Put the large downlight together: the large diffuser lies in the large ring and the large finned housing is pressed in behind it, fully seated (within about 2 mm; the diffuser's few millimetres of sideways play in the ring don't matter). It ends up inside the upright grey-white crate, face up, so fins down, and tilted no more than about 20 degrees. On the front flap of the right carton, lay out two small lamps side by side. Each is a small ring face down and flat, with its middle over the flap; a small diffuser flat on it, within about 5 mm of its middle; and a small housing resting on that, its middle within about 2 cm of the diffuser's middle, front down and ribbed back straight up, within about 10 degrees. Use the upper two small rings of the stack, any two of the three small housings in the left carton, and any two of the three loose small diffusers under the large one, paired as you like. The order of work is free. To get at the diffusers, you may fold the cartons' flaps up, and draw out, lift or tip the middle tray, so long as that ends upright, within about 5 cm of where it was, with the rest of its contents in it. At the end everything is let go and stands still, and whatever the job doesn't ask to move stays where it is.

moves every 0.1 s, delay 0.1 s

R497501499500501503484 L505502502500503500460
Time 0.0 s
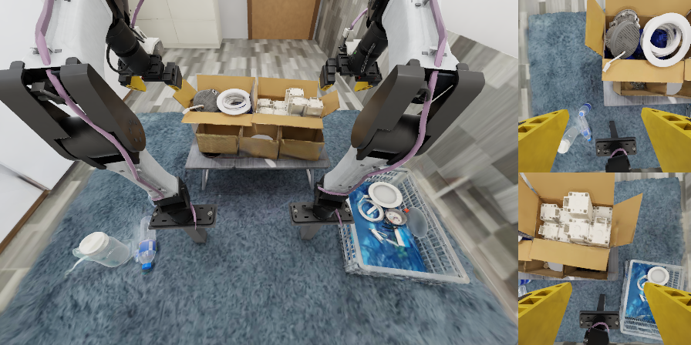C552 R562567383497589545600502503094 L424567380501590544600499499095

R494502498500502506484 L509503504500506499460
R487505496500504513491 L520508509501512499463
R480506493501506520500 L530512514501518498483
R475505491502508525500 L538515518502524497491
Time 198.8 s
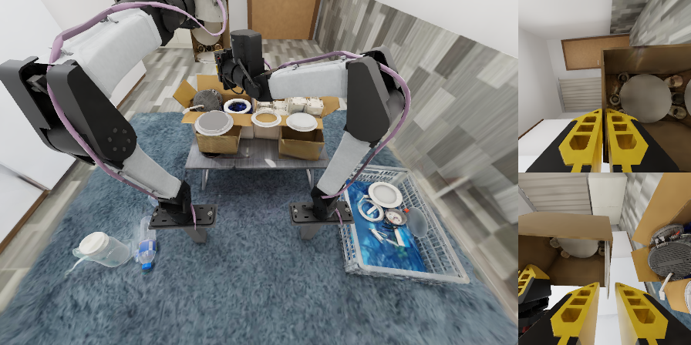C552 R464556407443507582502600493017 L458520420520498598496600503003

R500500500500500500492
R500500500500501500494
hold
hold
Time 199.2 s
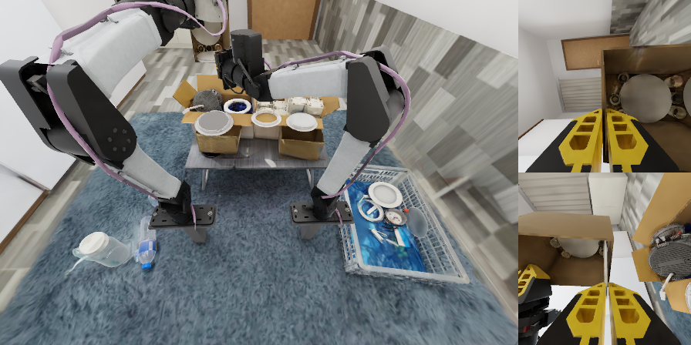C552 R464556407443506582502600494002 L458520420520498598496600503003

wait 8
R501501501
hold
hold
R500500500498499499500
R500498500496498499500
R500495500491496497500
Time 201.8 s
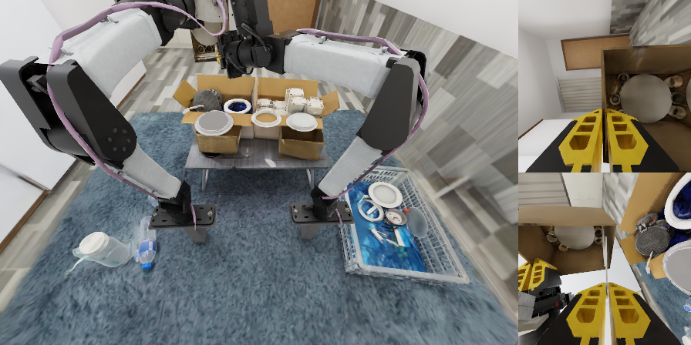C552 R468550396438528573511595473002 L458520420520499598496600502003

R530505463
R539511474498503500500
R543514482497503499500
R543518489497503499500
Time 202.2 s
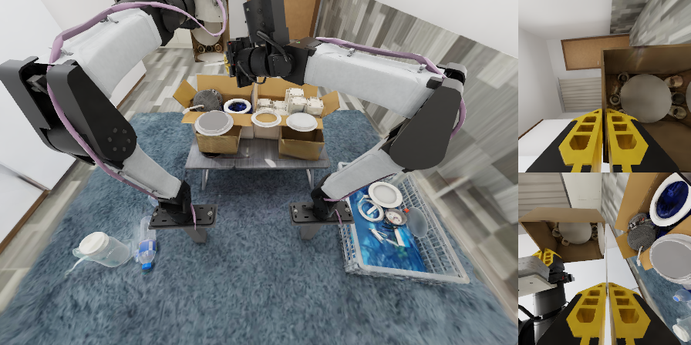C552 R476550385439529574511595472002 L458520420520499598496600502003

R543522493496502498500
R542524492496500498500
R541523491497498497500
R527518490497497498500
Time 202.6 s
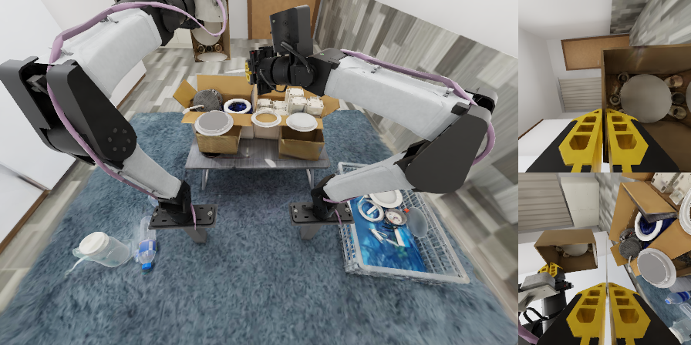C552 R491555385444531577511595469002 L458520420520498598496600502003

R526518489498496498500
R527521489497495498500
R536526490497496498500
R525519491498496498500
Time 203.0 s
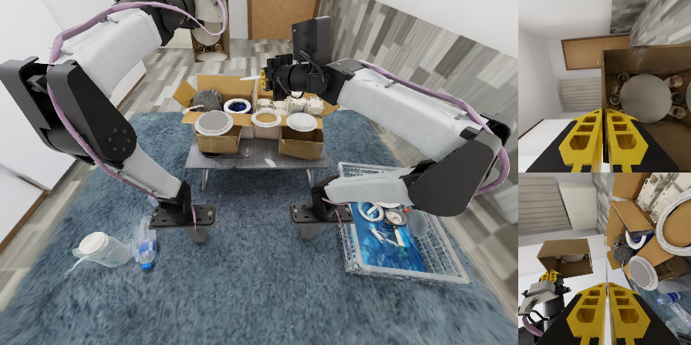C552 R502560385446533578512594468002 L458520420520498598496600503003

R515524494500495499500
R510532500501494500500
R510533502501494501500
R506529508504495503500
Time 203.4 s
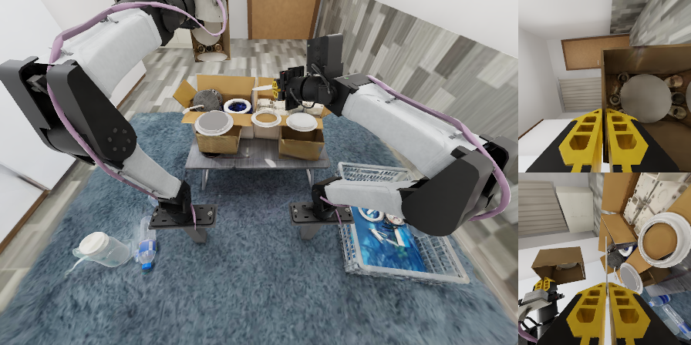C552 R511569385448537577514593465002 L458520420520498598496600503003

R496519508508494504500
R492516508508494505500
R493515506507495504500
R495510504507496504500
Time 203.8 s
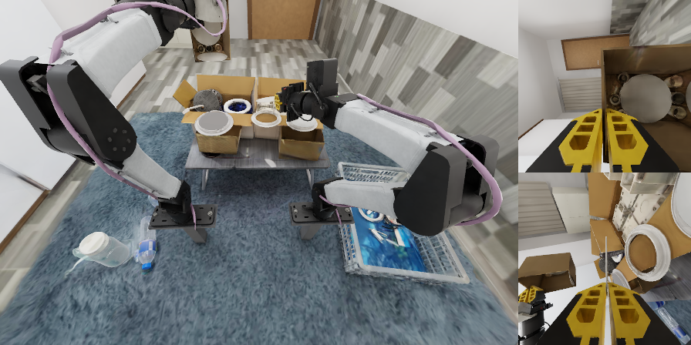C552 R512579388447536577513593465002 L458520420520498598496600503003

R496508502507497503500
R497506500506497503500
R497506499505497502500
R498506498504497502500
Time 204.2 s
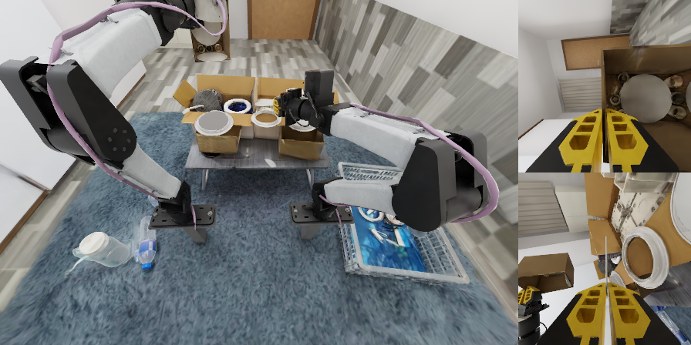C552 R512583390446533577512594468002 L458520420520498598496600503003

R498504498503497502500
R498505497502498502500
R498506497502498502500
R498508496502498501500
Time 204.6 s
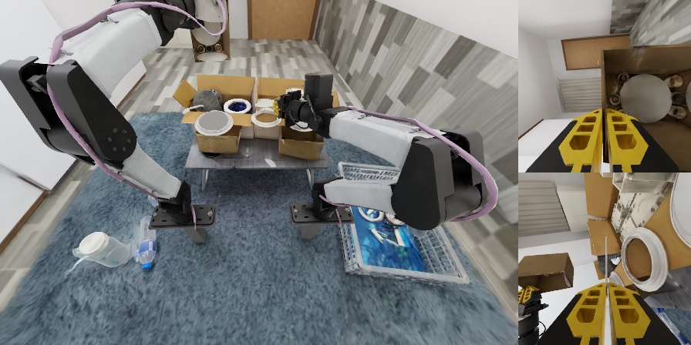C552 R512584390446532578512595470002 L458520420520498598496600503003

R498508496501498501500
R498505497502498501500
R498503497502498502500
R498503497502498502500
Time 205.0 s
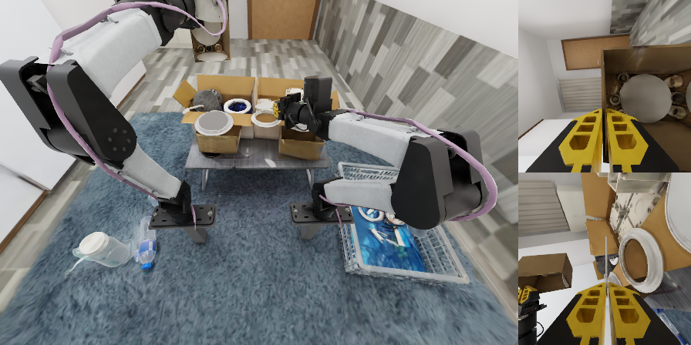C552 R511586390446531578512595470002 L458520420520498598496600503003

R498503496501498501500
R498502496
R498502496
R498502496
R498502496
R498502496
R498502496
R499502496
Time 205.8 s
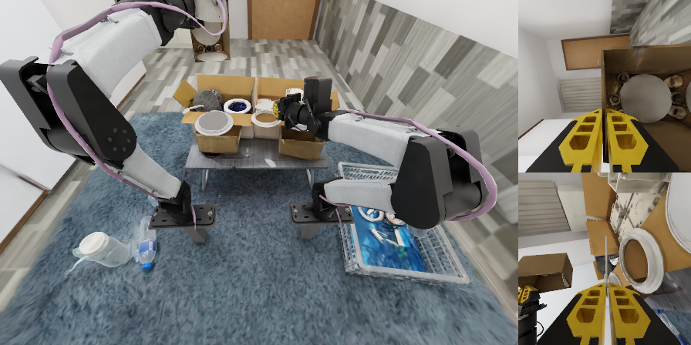C552 R511586390445531578512595470002 L458520420520498598496600503003

R499501497
R499498497
R498496498
R499497498
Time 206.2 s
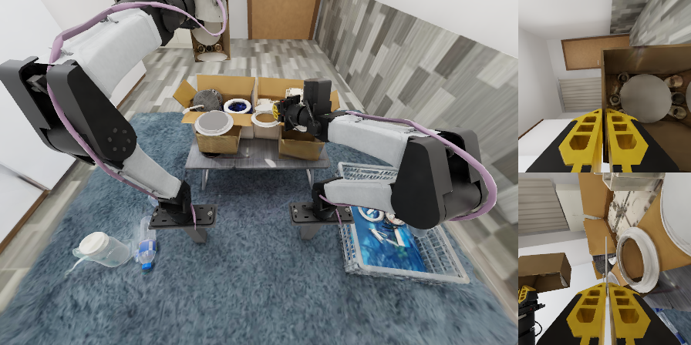C552 R511587390445531577512595470002 L458520420520498598496600503003

R499497498
R500497499
R499497498
R499497498
R499497498
R499497498
R499497498
R500498499
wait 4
R499502500
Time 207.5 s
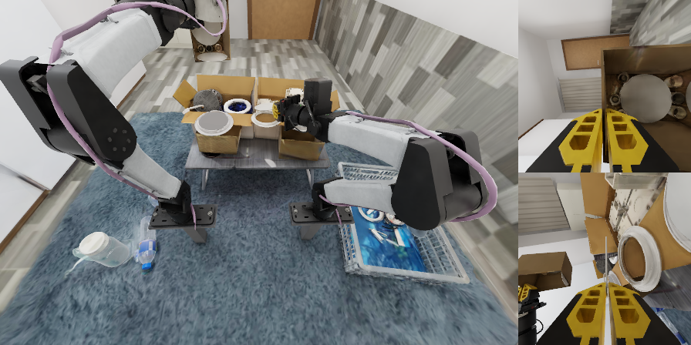C552 R511587389444531577512595471002 L458520420520498598496600503003

R499504501501502500500
R498509502501503500500
R498511503501505499500
R498510504500505499500
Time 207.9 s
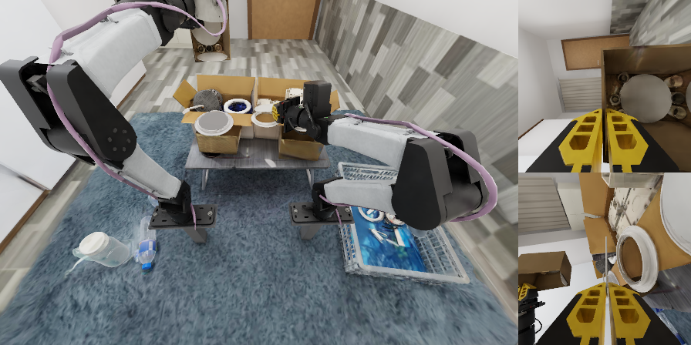C552 R511589389444530577512595472002 L458520420520498598496600503003

R500508505500506500500
R502508506500506500500
R502507505500506500500
R501507505500504500500
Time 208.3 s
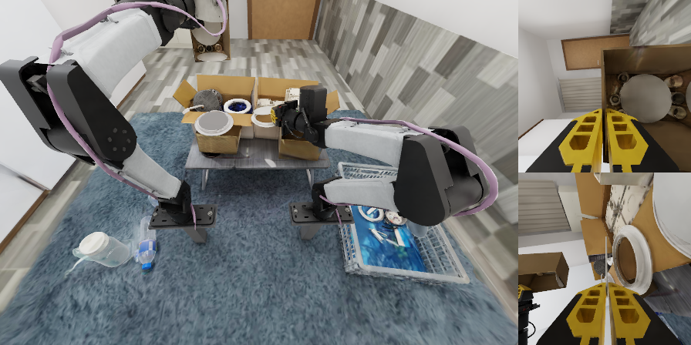C552 R510592389446530579512595472002 L458520420520498598496600503003

R501506504500504501500
R502506503499503501500
R501506503499503501500
R501504503
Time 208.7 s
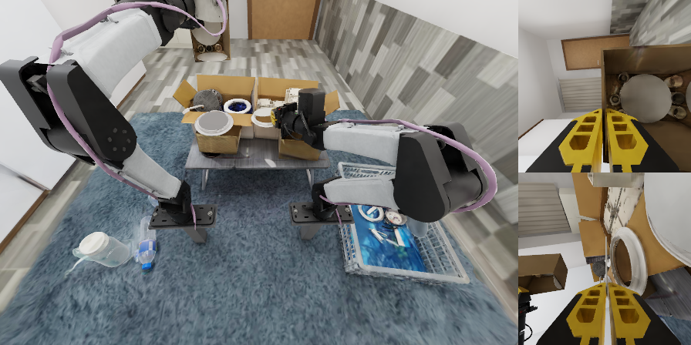C552 R510593390447530580512595472002 L458520420520498598496600503003

R501504503
R501503502
R501503502
R501503502
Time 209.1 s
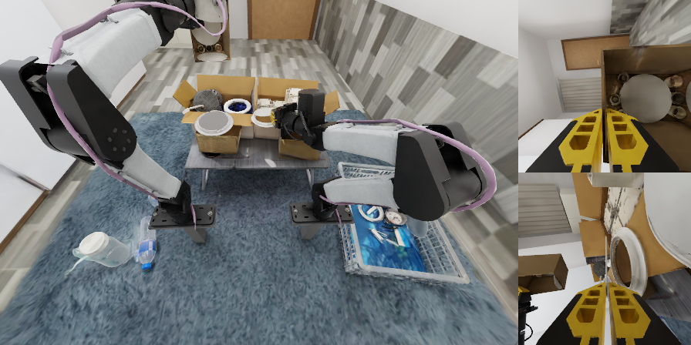C552 R510593390447529580511596473002 L458520420520498598496600503003

R501503502
R501503502
R501504502
R501504502
R501504502
R501504502
R501504501
R501503501
R501502501
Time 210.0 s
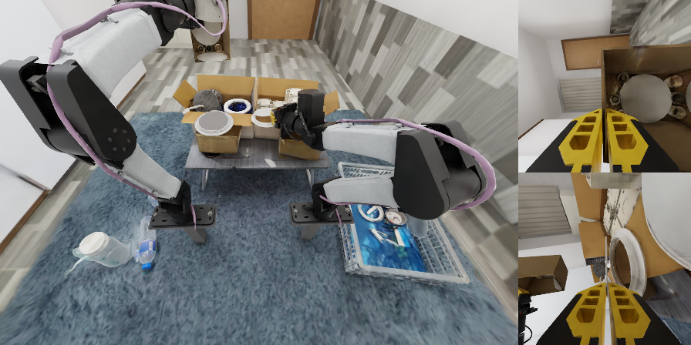C552 R510594390448529580511595472002 L458520420520498598496600503003

R501502501
hold
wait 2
R501502500
R500502500
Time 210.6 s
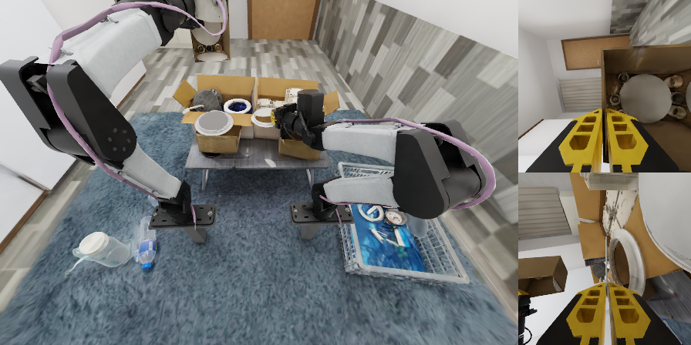C552 R510594390449530581510595471002 L458520420520498598496600503003

R500502499
R500502500
hold
hold
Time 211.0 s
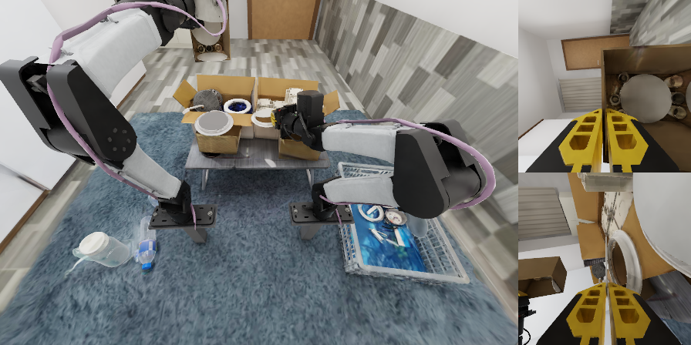C552 R510595390449530581510595471002 L458520420520498598496600503003

hold
hold
R500500499500500500509
R500500499500500500508
R500500499500500500506
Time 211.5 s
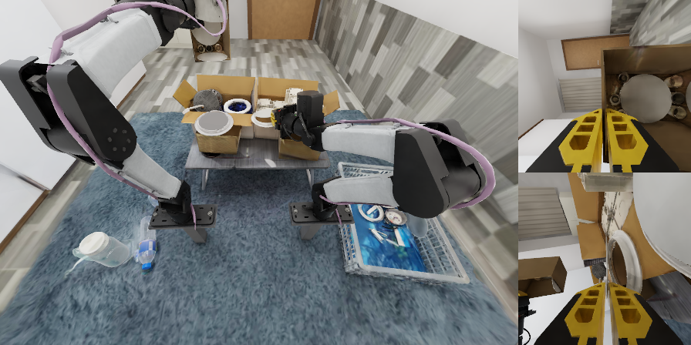C552 R510595390449530581510595471006 L458520420520498598496600503003

hold
hold
hold
R500500499496500497500
R501500498492500495500
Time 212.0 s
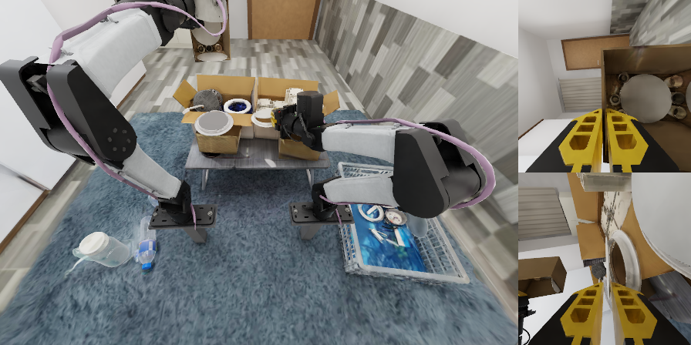C552 R510595390449530581510595471009 L458520420520498598496600503003

R502498496490500494500
R503494495491500495500
R505495492494500496500
R506498489496499497500
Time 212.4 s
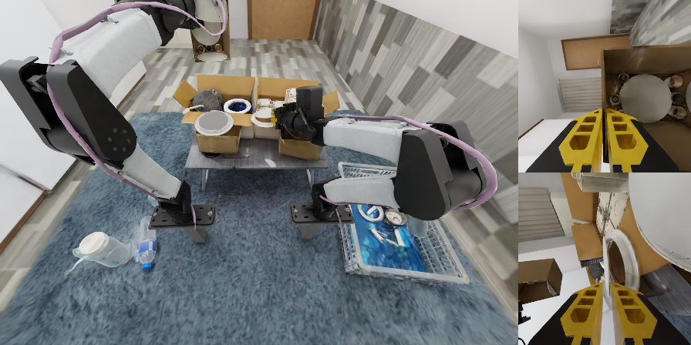C552 R511595389451538578514592464009 L458520420520498598496600503003

R507496487497499498500 L500500500498500499498
R508493486 L500500500496499498498
R509486483 L501499500492498496498
R510480480498499498500 L502499500488497493498
